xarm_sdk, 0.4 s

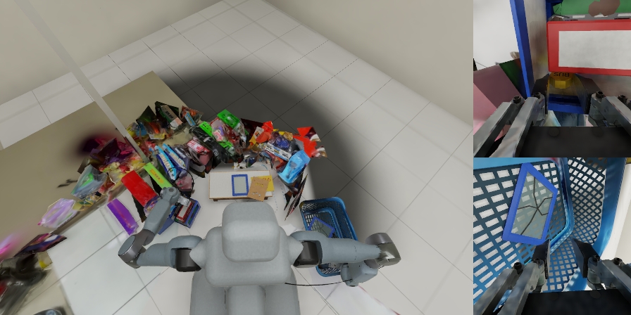R 130 -578 123, 76 -11 -64, 63 -9 77, 30. L 397 396 114, 18 -1 -98, -89 42 -17, 31. Camera -85 35 1647, 47 -1 -88, -3 -100 -1
right.set_servo_cartesian([129.5, -578.0, 123.0, 129.6, 0.0, 81.8])
right.set_gripper_position(253)
left.set_servo_cartesian([396.5, 396.2, 114.4, -170.2, 4.1, -114.3])
left.set_gripper_position(257)

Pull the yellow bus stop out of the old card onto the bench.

right.set_servo_cartesian([136.2, -576.0, 180.6, 141.5, 6.6, 90.9])
right.set_gripper_position(257)
left.set_servo_cartesian([398.7, 396.1, 125.2, -178.4, 4.2, -114.7])
left.set_gripper_position(213)
